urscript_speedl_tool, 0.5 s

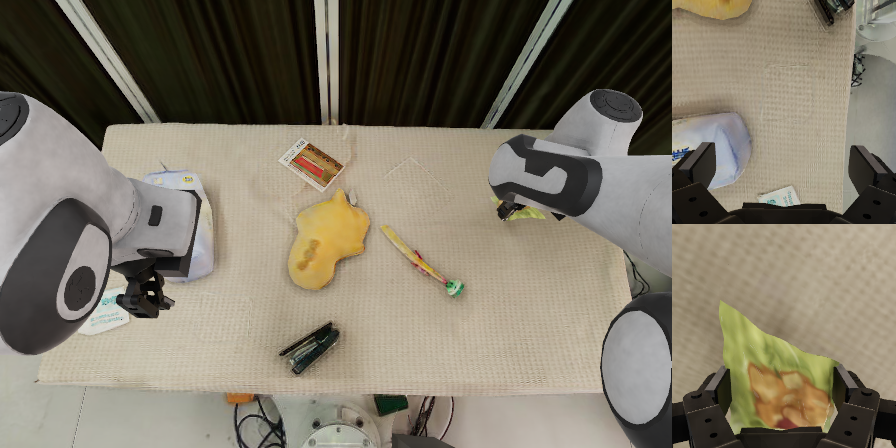R 382 774 357, 0 100 -1, -84 0 -54, 63. L -227 543 153, 2 100 -2, -4 -1 -100, 85. Camera 848, 0 93 38, 100 0 0

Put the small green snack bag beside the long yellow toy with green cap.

speedl(in_tool([0.001, 0.000, 0.000, 0.00, 0.00, 0.00]), a=5) # right
rq_move(67) # right
speedl(in_tool([0.000, 0.000, 0.000, 0.00, 0.00, 0.00]), a=5) # left
rq_move(0) # left
